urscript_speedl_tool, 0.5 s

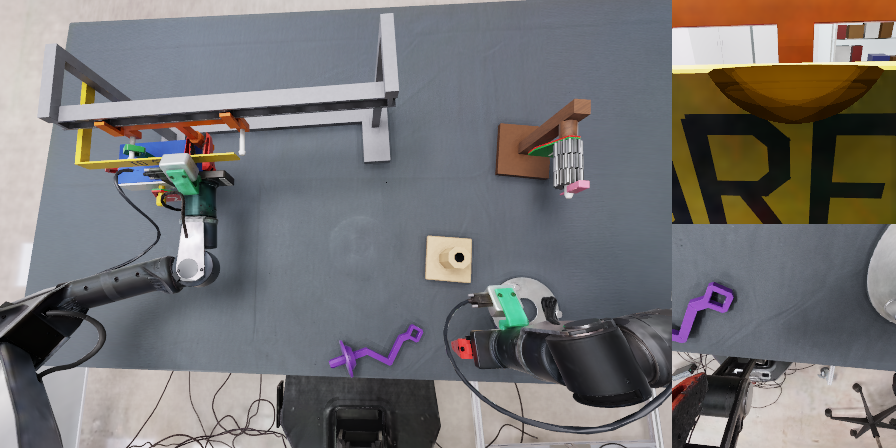R 215 565 -124, -6 99 -13, 100 7 6, 98. L -284 525 233, -5 1 100, 100 5 5, 24. Camera 717, -7 99 15, 100 7 0

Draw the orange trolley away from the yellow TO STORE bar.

speedl(in_tool([0.000, 0.000, 0.000, 0.00, 0.00, 0.00]), a=5) # right
rq_move(0) # right
speedl(in_tool([0.002, 0.057, 0.001, -0.04, 0.00, 0.00]), a=5) # left
rq_move(195) # left
